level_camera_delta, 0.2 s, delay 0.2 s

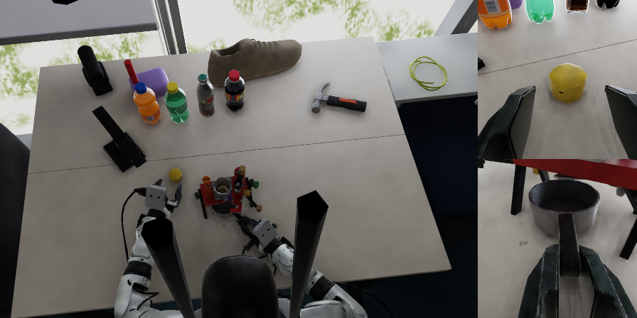R 2 1026 313, -68 25 69, 71 -1 71, 13. L -204 1007 417, 22 26 94, 97 0 -22, 54. Camera 1047, -1 90 44, 100 1 0

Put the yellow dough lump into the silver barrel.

R499501517500501500487 L500500500500500500501
